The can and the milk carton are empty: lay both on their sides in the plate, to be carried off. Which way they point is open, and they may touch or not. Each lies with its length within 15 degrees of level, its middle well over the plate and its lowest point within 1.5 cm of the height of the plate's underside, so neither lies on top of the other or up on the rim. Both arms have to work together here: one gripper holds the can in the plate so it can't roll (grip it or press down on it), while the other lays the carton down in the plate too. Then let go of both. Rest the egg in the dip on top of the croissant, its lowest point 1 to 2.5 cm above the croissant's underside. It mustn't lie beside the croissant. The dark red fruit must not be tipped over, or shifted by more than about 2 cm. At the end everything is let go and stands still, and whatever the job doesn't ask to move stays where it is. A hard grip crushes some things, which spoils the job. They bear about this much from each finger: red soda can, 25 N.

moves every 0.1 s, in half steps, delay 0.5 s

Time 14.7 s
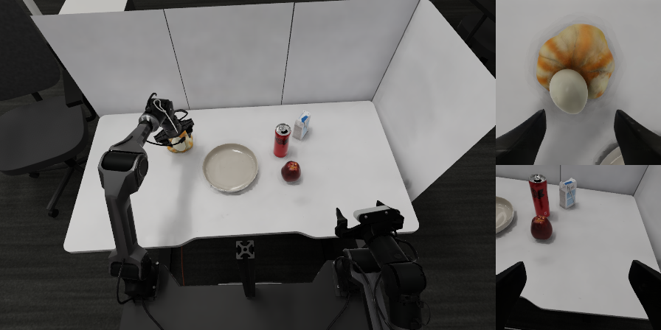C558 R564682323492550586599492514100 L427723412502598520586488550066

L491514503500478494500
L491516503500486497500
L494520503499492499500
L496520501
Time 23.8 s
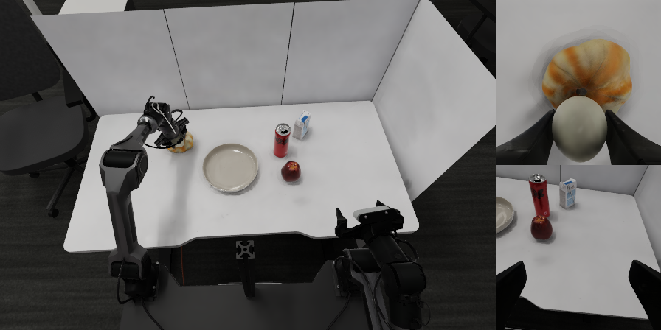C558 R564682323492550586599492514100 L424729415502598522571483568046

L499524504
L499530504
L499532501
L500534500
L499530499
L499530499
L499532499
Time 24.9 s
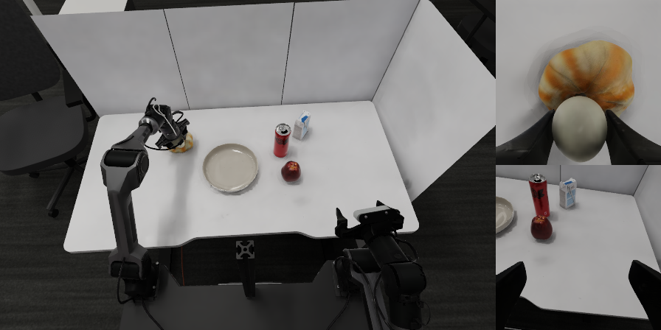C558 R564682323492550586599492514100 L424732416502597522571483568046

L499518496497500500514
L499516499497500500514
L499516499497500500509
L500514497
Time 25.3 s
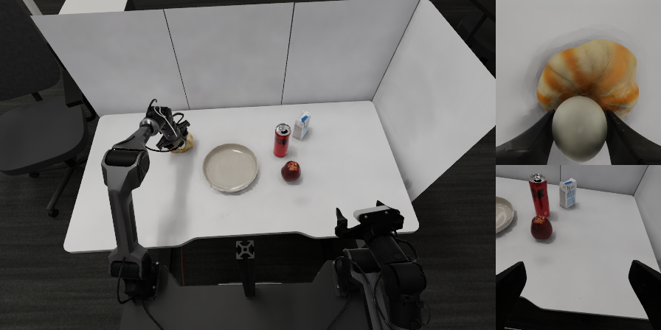C558 R564682323492550586599492514100 L424734416502597522571483568046

L499512499
L500512500
L500512500
L500512497
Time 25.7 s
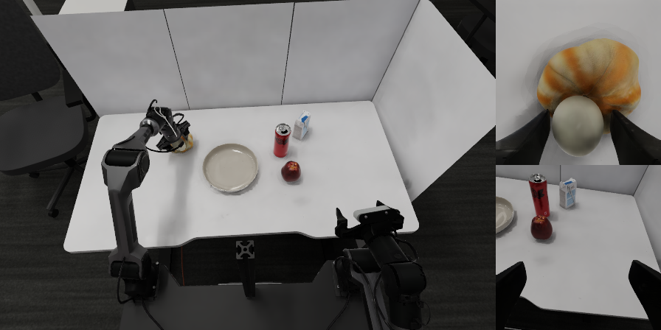C558 R564682323492550586599492514100 L424735416502598522571483568058

L500512497
L500512497
L500512497
L500512497
L500512497
L500512497
L500510500
L500508500
L500506500
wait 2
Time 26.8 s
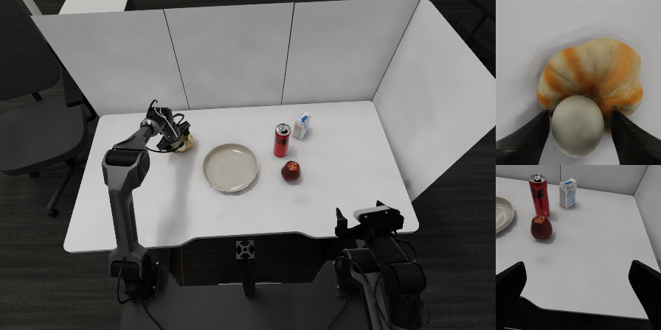C558 R564682323492550586599492514100 L424735416502598522571484568059

hold
L500474497500502500510
L499446493500502500509
L504420490501504499505
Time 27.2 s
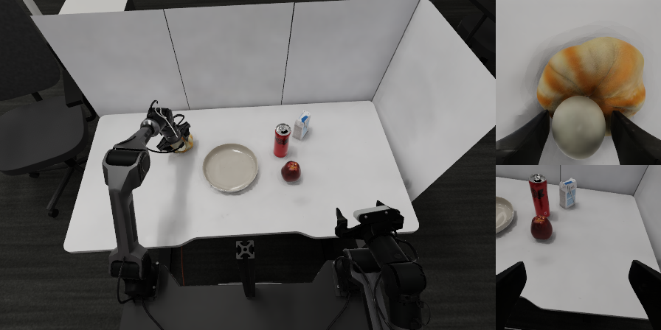C558 R564682323492550586599492514100 L424736416502598521571484568059

L510402493504506499500
L534404498507520496500
L558412499509534492500
L578428500510544490500
L588438498511550489500
L589446497514550489522
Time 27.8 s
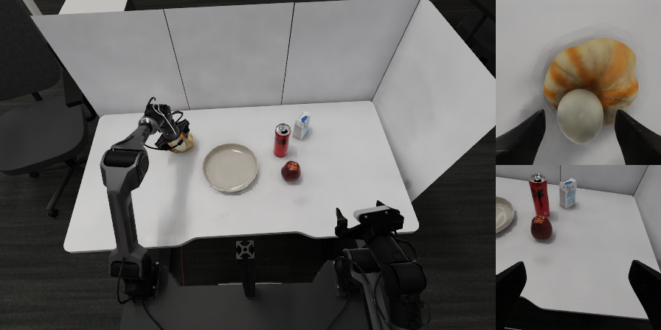C558 R564682323492550586599492514100 L423727415502598521572484568068

L588448498517550489522
L588448498517548489512
L589448500520548489500
L588448498523548489500
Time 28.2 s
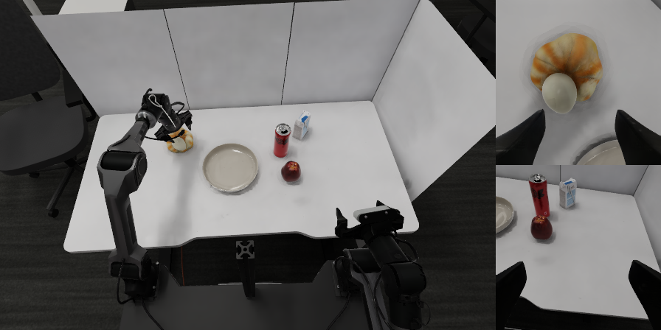C558 R564682323492550586599492514100 L432717416511596524583478552068

L588448495523548489500
L588448495524546488500
L588448495526546489500
L588448493527546488500
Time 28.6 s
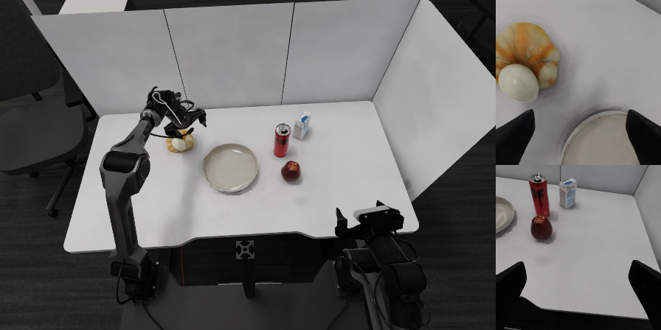C558 R564682323492550586599492514100 L445711416523594526591470527090

L588448493528546489500
L586450491530544488500
L586452488530544488500
L585454487533542488500
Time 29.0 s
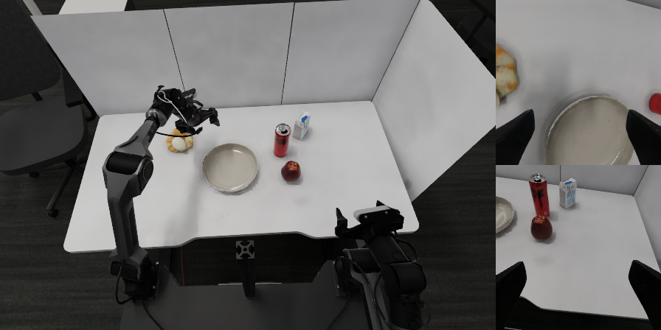C558 R564682323492550586599492514100 L458707415535590527593463500090

L585458484533542488500
L585464481534540489500
L585468481534540489500
L585474478536538488500
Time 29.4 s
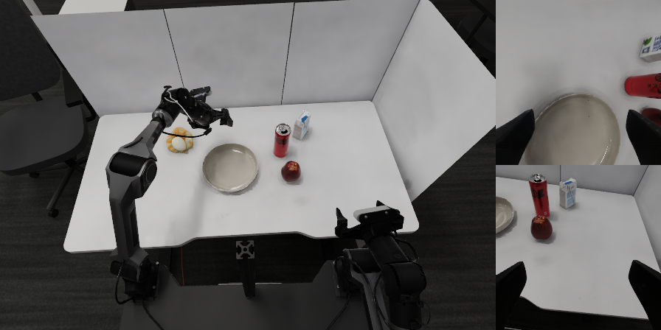C558 R564682323492550586599492514100 L471702414547584528588460473090

L584478480537536489500
L582488478538534491500
L581494477540532492500
L574504478540528495500
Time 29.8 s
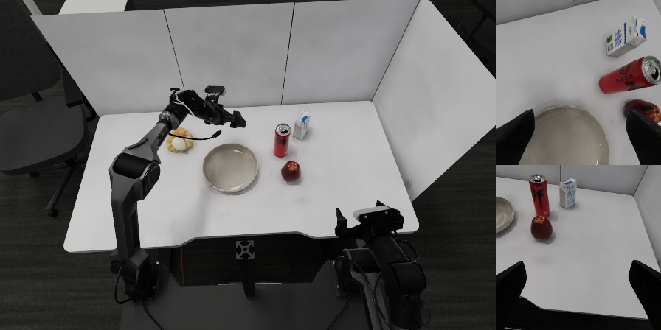C558 R564682323492550586599492514100 L484698412558576529576462448090

L562508481537522498500
L553510485533518499500
L538514488527512502500
L530514490521510502500
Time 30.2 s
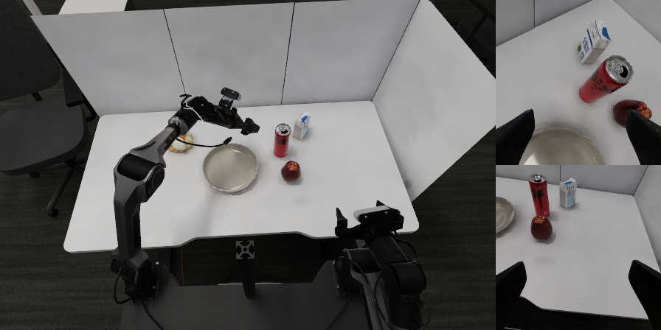C558 R564682323492550586599492514100 L497698408567567530562471427090

L521516490517506503500
L517514492513506502500
L517512492511504503500
L517512492510504502500
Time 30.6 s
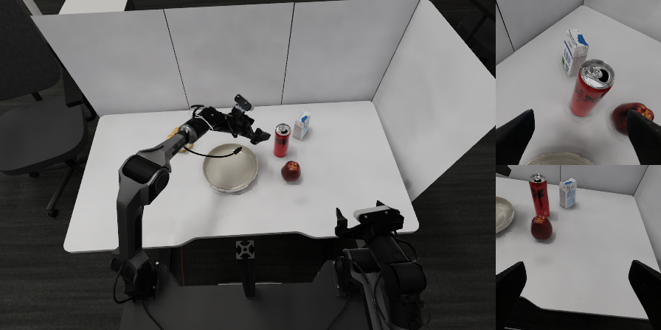C558 R564682323492550586599492514100 L505700406572561534553485416090

L517512492510504502500
L516512490507504502500
L513508493
L509502494
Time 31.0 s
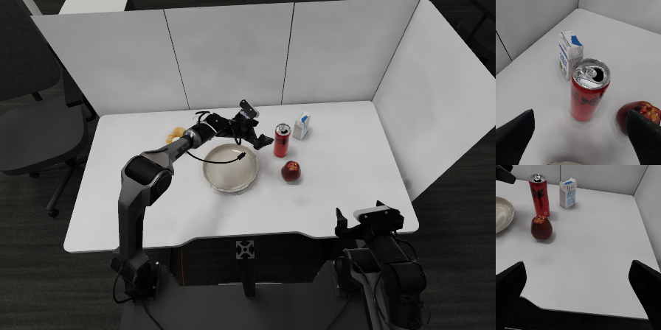C558 R564682323492550586599492514100 L508703405572560537550493414090

L506500494
L506500494
L506500494
L506500494
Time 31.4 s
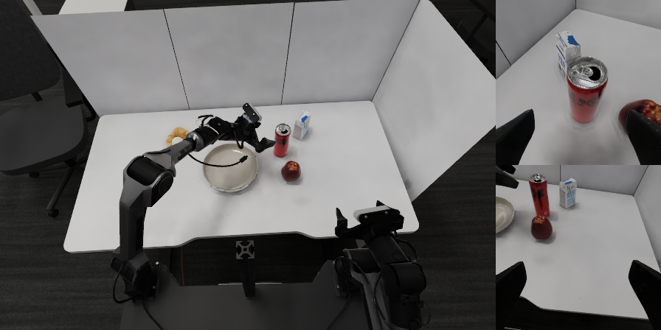C558 R564682323492550586599492514100 L509704404571559538548498412090

L506500494
L506498494
L506498494
L506498494
L506498494
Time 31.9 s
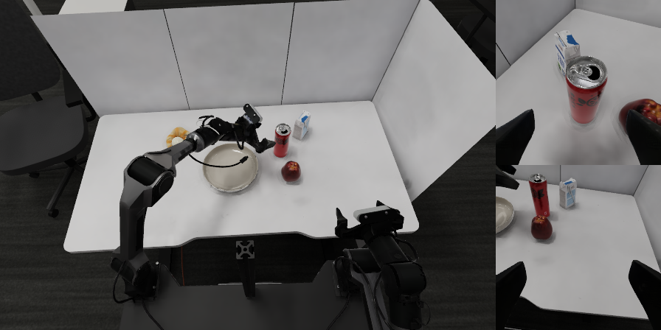C558 R564682323492550586599492514100 L509705404571559538548498412090

L506498494
L506498494
L504498496
L503498497
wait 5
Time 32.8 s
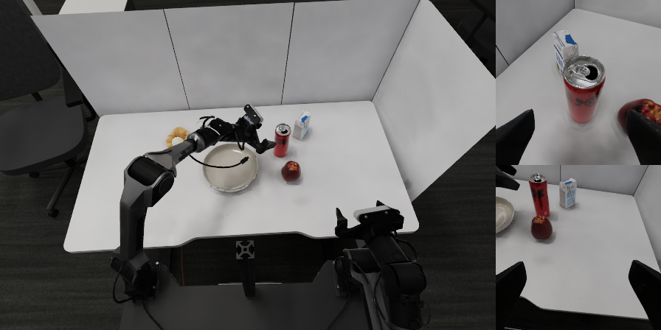C558 R564682323492550586599492514100 L510705404571559538548498412090

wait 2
L524512513
L548526526
L545526526
L546536527
L552540533
L539530526
L534528520
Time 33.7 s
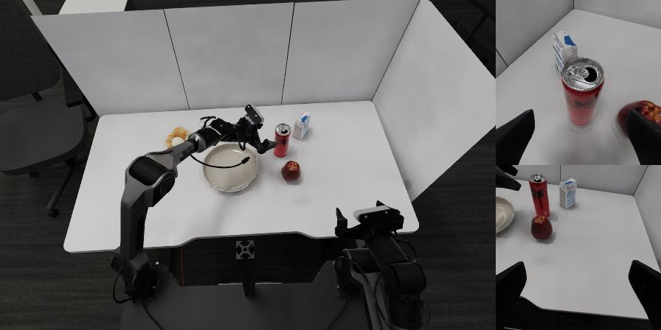C558 R564682323492550586599492514100 L513706405572558538548498412090

L529522519
L525518520
L521516516
L513510510
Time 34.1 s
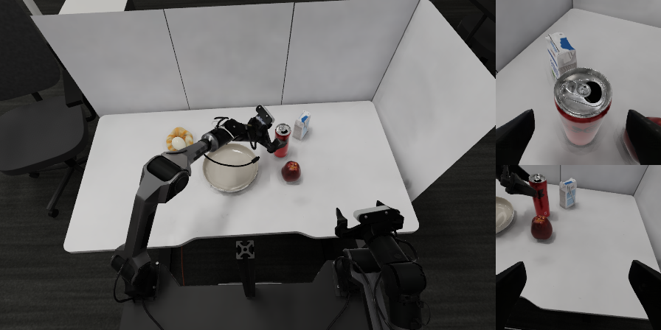C558 R564682323492550586599492514100 L521713409572559537547498412090

L507506504
L503502503501500501495
L503500503501500501495
L501500504500500500492
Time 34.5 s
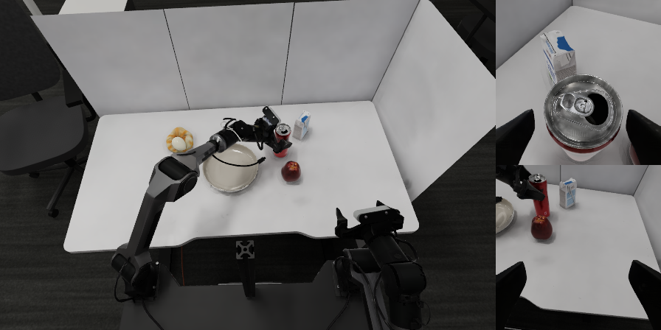C558 R564682323492550586599492514100 L526716412572559538548498412090

L501500504500500500492
L500500503500500500492
L500502503500500500492
L500502503500500500492
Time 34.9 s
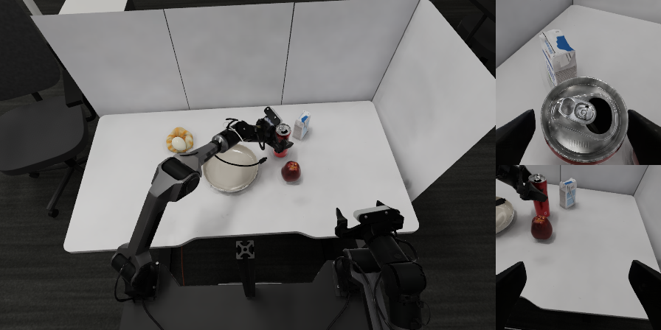C558 R564682323492550586599492514100 L526717412571559538548498412086

L500502503500500500492
L500502503500500500492
L500502503500500500492
L500500503500500500492
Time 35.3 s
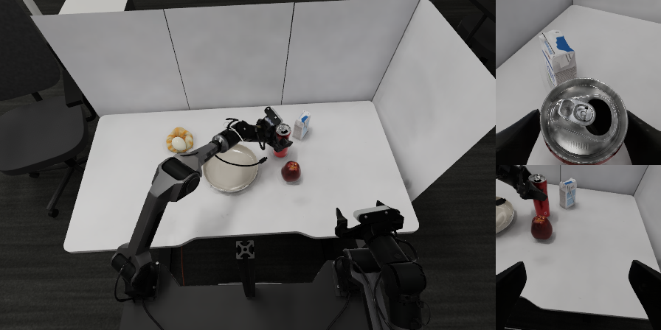C558 R564682323492550586599492514100 L526716412571559538548498412074

L500500503500500500492
L500500503500500500492
L500500503500500500492
L500500503500500500495
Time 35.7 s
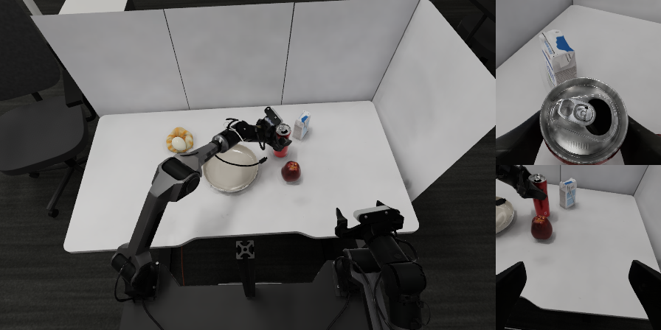C558 R564682323492550586599492514100 L526717412571559538548498412063

L500500503500500500495
L500496503500500500506
L499494501
L499482501
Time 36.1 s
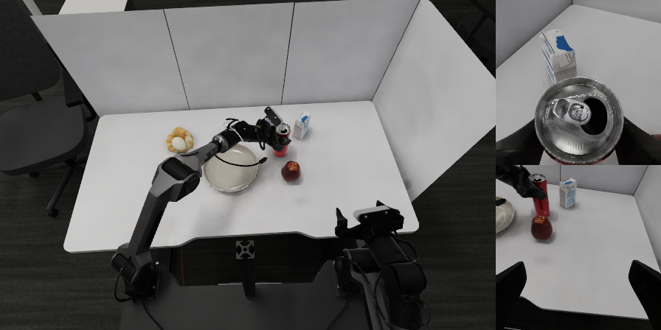C558 R564682323492550586599492514100 L526717412571559538548498412057

L499472501
L500454500
L500438500
L499432499
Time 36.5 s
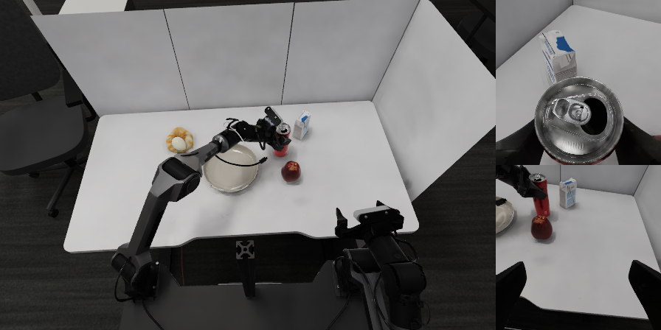C558 R564682323492550586599492514100 L527717412571559538548499412057

L497432500
L499454499
L499472499
L499484499
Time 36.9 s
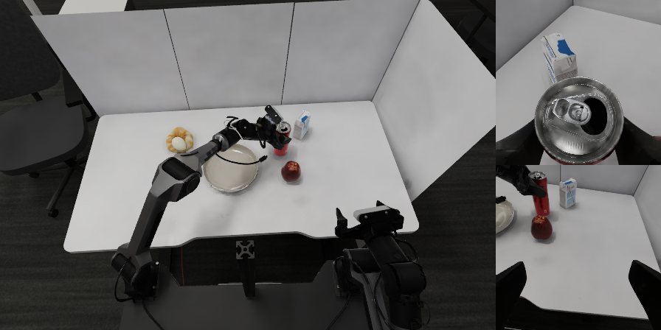C558 R564682323492550586599492514100 L527713412571560538548498412057

L499488499
L499486499
L500486500
L500488500
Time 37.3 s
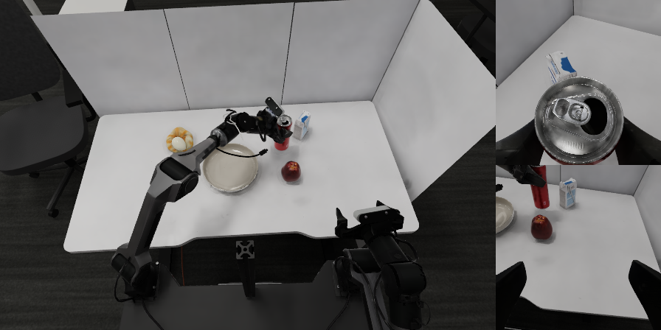C558 R564682323492550586599492514100 L527706413571559538548498412057

L500488500
L500490500
L500490500
L500490500
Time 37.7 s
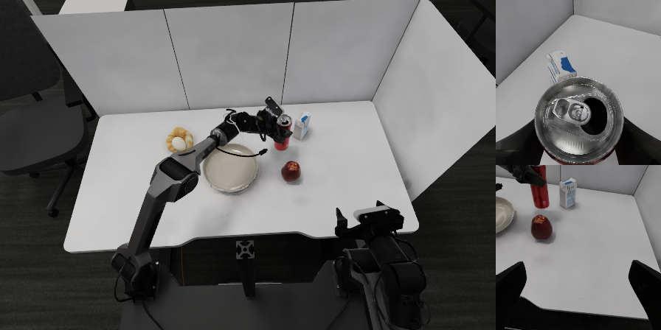C558 R564682323492550586599492514100 L527706413571560538548498412057

L499492499
L499492499
L500494500
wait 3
R508488511493506504494 L484498498487492496500
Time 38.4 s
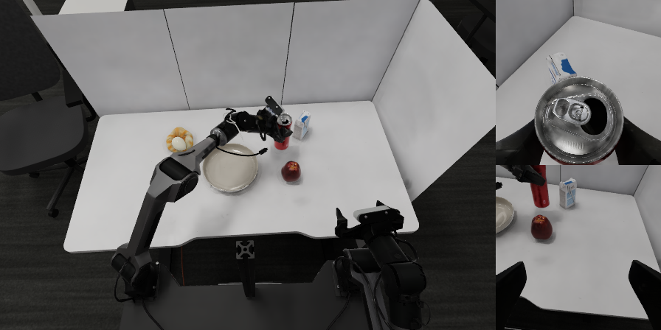C558 R564682323492550586599492514100 L527705413571559538548498412057

R517476523487514507494 L470498498473484493500
R524464536483520511489 L458500497462476490500
R526458544484522510489 L451504498458472488500
R525456554486524508491 L448510498456472490500
R523456561486524508500 L449512497456472490500
R522458571487524507500 L451514495456472490500
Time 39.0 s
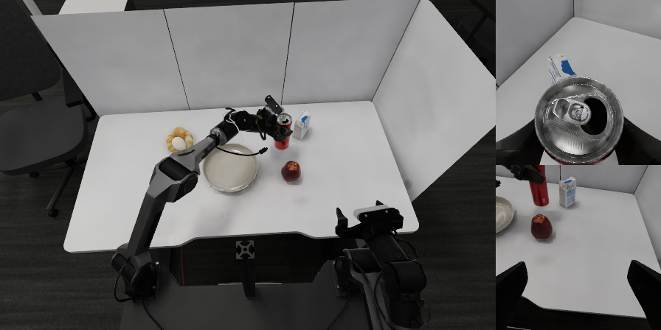C558 R565682324493553584599494511095 L526704412571560537550493414057

R523460578489522508500 L452514494456470490500
R516470557494516506500 L468510495470478493500
R502480531499510501500 L482508496482488496500
R499482542499514501500 L477508494479486495500
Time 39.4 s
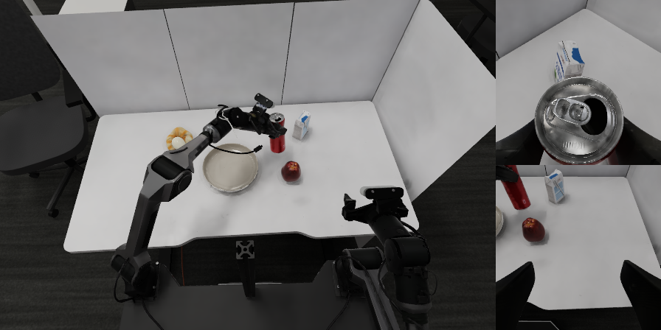C558 R568676332500562578600500500082 L518704411569564534562472426057

R501480564494520500500 L466512491469480494500
R506478586493528498500 L456514490461472491500
R507478593494530497500 L451516492458470491500
R500488589494522497500 L451516489458468491500
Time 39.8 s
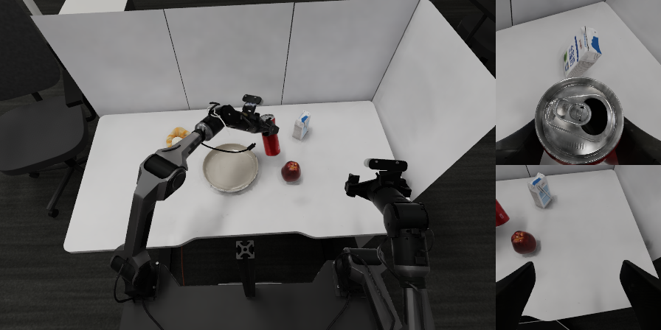C558 R570672341505567574599504490082 L513705411567567532569458441057

R492492589496518499500 L453518487458468491500
R485498590499516499500 L455518485458468491500
R482500590499516499500 L455518482458468491500
R479504590501514499500 L456518481459468492500
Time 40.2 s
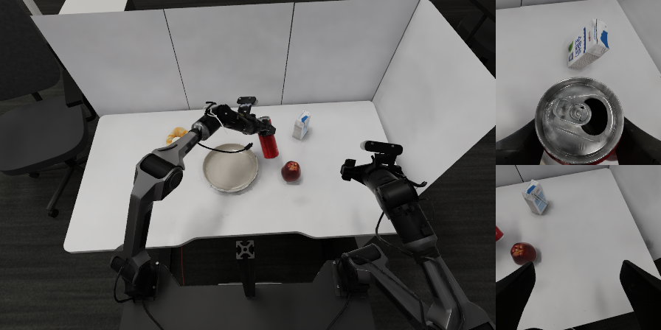C558 R570670352513571569598503479082 L508706409566570528574447458057

R478508589503514497500 L456518481459466492500
R473514587503512497500 L456520481459466492500
R471516584504510496500 L456522481459466492500
R466520583504510496500 L456522478459466492500
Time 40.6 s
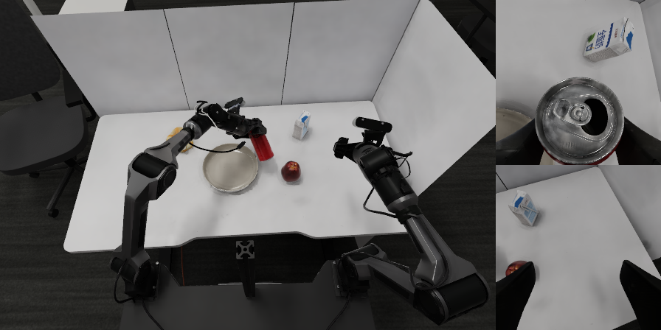C558 R568670366520574564595502469082 L500708407564573524577438485057

R465524582504508496500 L456522478459466492500
R465526579506508497500 L458522477460466494500
R464530577506506497500 L459522475460466494500
R462534573507506496500 L459524473460464494500
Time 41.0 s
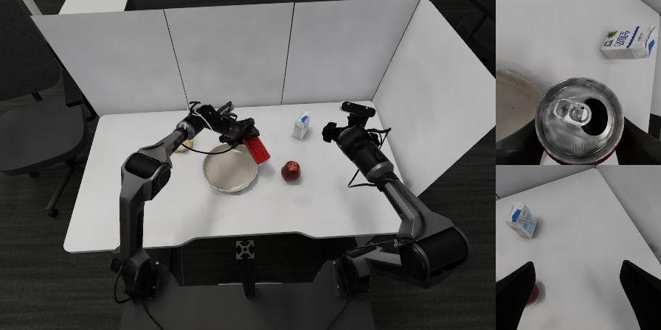C558 R564675380526575561592499461082 L494711404562576520575435512057

R460538570507506496500 L459524473460464494500
R458540566507506496500 L459524473460464494500
R457542565506504497500 L461524471459464495500
R457544562506504497500 L462524470459464495500
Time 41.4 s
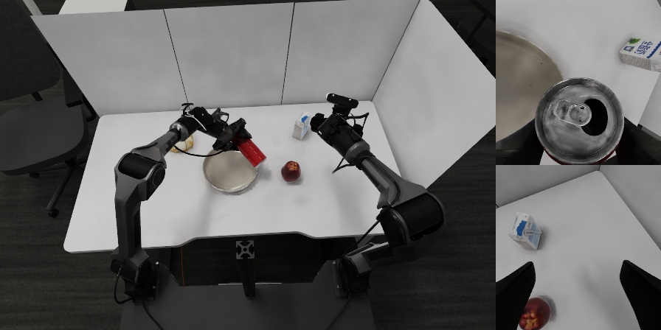C558 R559681392531574560590498456082 L487714400561578516568439539057

R455546560507502496500 L461524468459464495500
R454550556507502496500 L462524467460464497500
R454552553509502497500 L462526467460464497500
R457550548509500497500 L465524467463466497500
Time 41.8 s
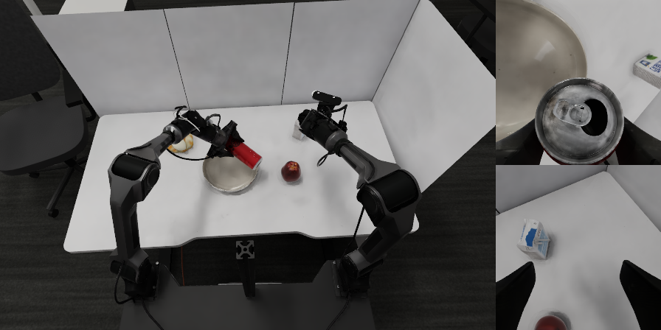C558 R552689402534573559588497453082 L481717396559580513557448564057

R463542539507500499500 L471522470468470495500
R468534534507500499500 L476518473472474497500
R478518524 L483512480482484498500
R483514520 L486512483484486498500
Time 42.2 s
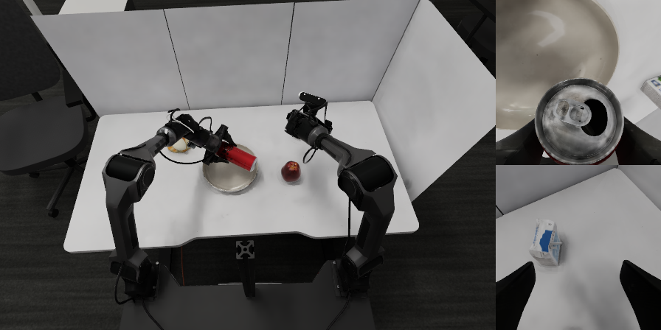C558 R545699411537571560587496451082 L475720392558581508541462583057

R483512517 L486512483484488498500
R483512517 L486514483484488498500
R484512515 L487512484486488500500
R486510514 L490510484487490498500
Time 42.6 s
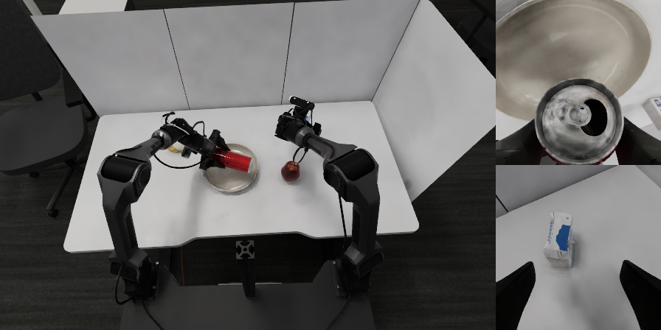C558 R541707416538570561587497450082 L471722388558582505528474592057

R486508514 L490510484487490498500
R484506513506498497500 L489512486487490498500
R484506513506498497500 L489512486487490498500
R489502511 L492508489490494498500
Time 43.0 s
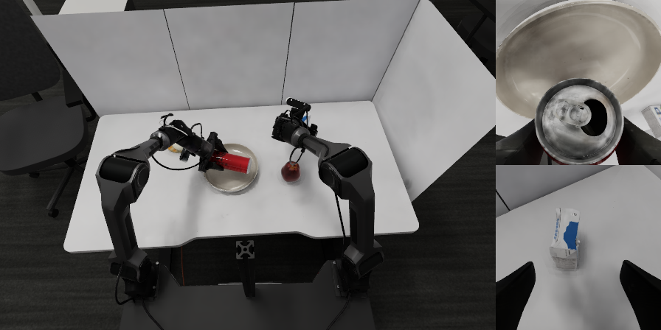C558 R539710417538570561586497450082 L470723386557582504523479595057

R493498510 L494506489493496498500
R496496507 L496506490
R496494507 L496506490
R494494506 L496506493
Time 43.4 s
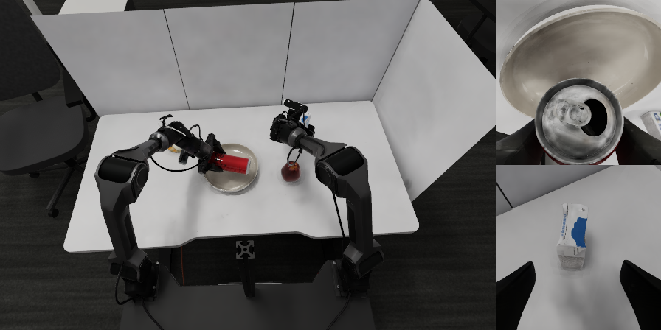C558 R537712419537569562587498450082 L469724385557582503519483597057

R496494504 L496506493
R496494504 L496506493
R496494504 L496506493
R496494504 L496504493
